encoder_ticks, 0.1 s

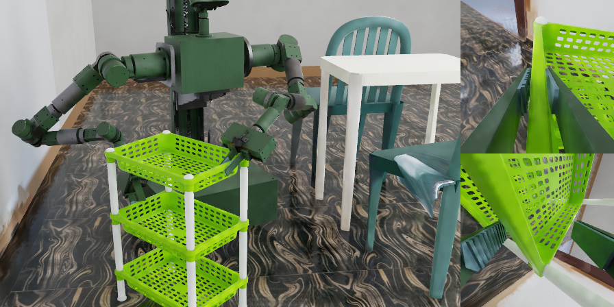R joints 78 -40 -105 -135 6 63 -42, 320 -406 331, 78 -1 -62, 62 2 78, 86. L joints -147 -111 146 -56 -52 47 10, 626 -236 535, 26 -82 -52, -93 -36 10, 19. Camera 1907 -905 1111, -83 44 -34, 47 88 0
2938,1596,849,507,2112,2760,1567,86,370,789,3708,1411,1454,2581,2159,19

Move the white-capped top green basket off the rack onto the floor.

2938,1596,849,507,2112,2760,1567,86,340,787,3696,1399,1447,2605,2132,0
